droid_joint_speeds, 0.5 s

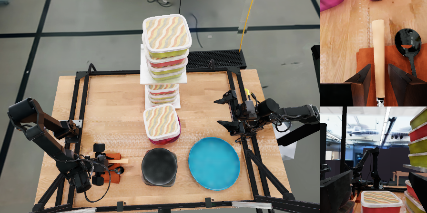R joints 2 6 2 22 1 -1, -3 -227 286, -1 95 31, 100 1 1, 80. L joints -61 90 30 -18 -39 -50, -154 252 32, 17 -63 -75, -97 3 -24, 23. Camera -256 16 968, 38 -2 -92, -4 -100 0

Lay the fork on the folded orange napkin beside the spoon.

[0.25, 0.41, 0.16, 0.00, 0.24, -0.02, 0.10, 0.00, -0.09, 0.03, -0.11, 0.00, 0.00, 0.70]
